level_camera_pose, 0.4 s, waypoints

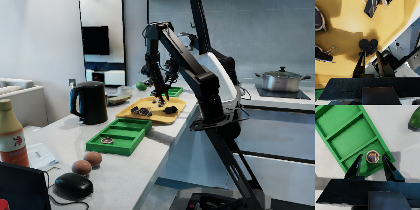R 78 329 1685, -41 83 -38, -60 7 80, 53. L 42 325 1189, 32 91 27, 77 -41 48, 28. Camera 389, 0 28 96, 100 0 0
R519582671459583462440507580053 L511581547532591527577459548028

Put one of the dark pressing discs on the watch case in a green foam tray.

R519582671459583462440507580052 L512582540521590538592469523047
